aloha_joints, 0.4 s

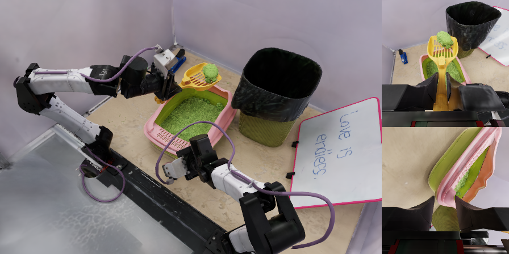R joints 63 72 34 -6 -2 -93, 187 -11 94, 30 65 -70, 28 64 71, 52. L joints -57 53 58 -24 -39 -9, 247 120 305, 93 -27 -27, -29 -96 -5, 22. Camera -272 -337 938, 50 39 -78, 61 -79 0
[-0.992, 0.924, 1.013, -0.412, -0.685, -0.151, 0.25, 1.100, 1.265, 0.599, -0.099, -0.032, -1.620, 0.59]

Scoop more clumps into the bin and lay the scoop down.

[-1.026, 0.887, 1.096, -0.375, -0.641, -0.086, 0.00, 1.101, 1.263, 0.600, -0.095, -0.037, -1.619, 0.51]
